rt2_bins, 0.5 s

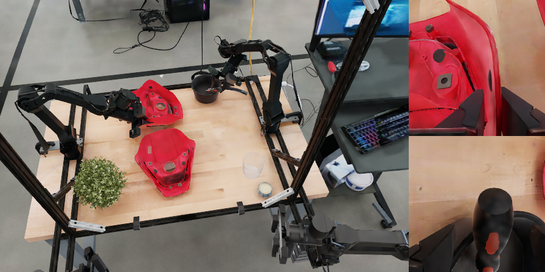R 221 -234 108, -24 55 -80, 2 83 56, 48. L 65 110 105, 17 -69 -70, -95 7 -30, 7. Camera -888 5 1172, 61 -10 -79, -16 -99 0

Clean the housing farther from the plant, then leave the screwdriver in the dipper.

0 131 120 140 128 127 128 97 128 127 143 127 129 129 255
